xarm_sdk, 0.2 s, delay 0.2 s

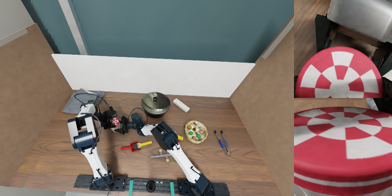R 362 281 42, -1 98 -21, 100 0 -1, 75. L 363 295 101, 20 -58 -79, -92 -38 5, 80. Camera -84 45 882, 67 1 -74, 5 -100 2
right.set_servo_cartesian([362.4, 281.1, 42.4, -178.5, -77.9, 88.8])
right.set_gripper_position(700)
left.set_servo_cartesian([363.3, 295.5, 100.9, 176.2, -37.6, -65.2])
left.set_gripper_position(750)

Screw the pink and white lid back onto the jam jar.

right.set_servo_cartesian([361.4, 282.4, 41.4, -175.2, -77.7, 85.9])
right.set_gripper_position(516)
left.set_servo_cartesian([364.3, 296.6, 100.3, 177.0, -37.3, -66.0])
left.set_gripper_position(850)
